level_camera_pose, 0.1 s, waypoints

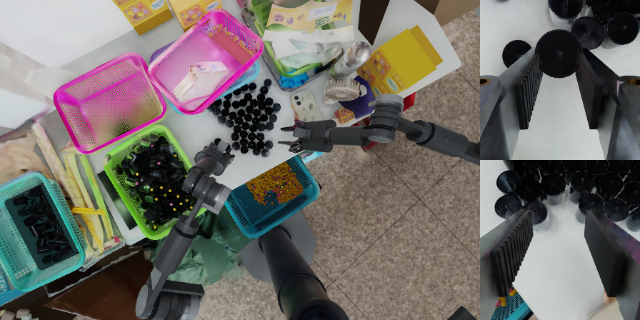R 145 863 114, -53 84 11, 20 0 98, 39. L -57 897 72, 17 94 29, 86 0 -51, 25. Camera 975, 0 100 4, 100 0 0
R536716278447584511520500598039 L486724268517594529586500449025

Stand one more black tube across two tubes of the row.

R536715279447584511520500598040 L475722273521593530582500442022
